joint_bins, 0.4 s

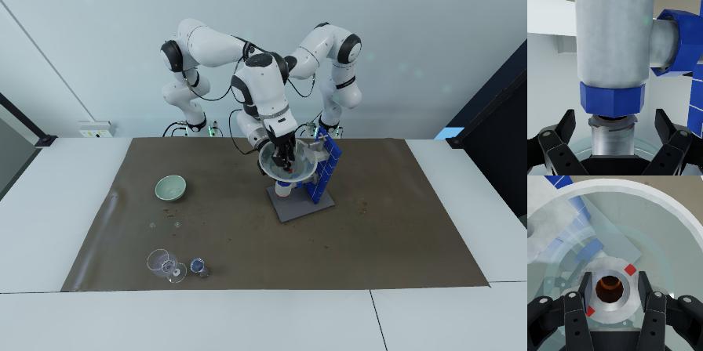R joints 32 21 6 -74 6 116 -27, 578 75 309, 18 32 -93, 90 -44 2, 50. L joints -58 15 0 -113 88 100 51, 574 75 230, 85 51 -14, -51 86 0, 88. Camera 1044 -33 878, -59 3 -81, 2 100 2

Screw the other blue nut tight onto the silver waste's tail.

128 128 128 128 128 128 128 146 128 128 128 128 128 128 128 254
